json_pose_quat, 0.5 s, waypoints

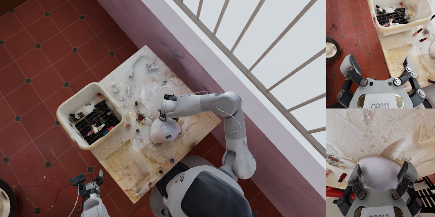R 432 -203 42, 2 -1 -100, -75 -66 -1, 106. L 451 348 223, 75 -21 -62, -25 -97 2, 126. Camera 231 30 1443, 18 -17 -97, -67 -75 0
{"right": {"position": [0.432, -0.203, 0.042], "rotation": [0.002, -0.910, 0.415, -0.012], "gripper": 0.106}, "left": {"position": [0.451, 0.348, 0.223], "rotation": [0.064, 0.894, -0.111, 0.430], "gripper": 0.126}}

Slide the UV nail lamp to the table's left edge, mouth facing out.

{"right": {"position": [0.432, -0.207, 0.023], "rotation": [0.019, -0.909, 0.416, 0.036], "gripper": 0.108}}
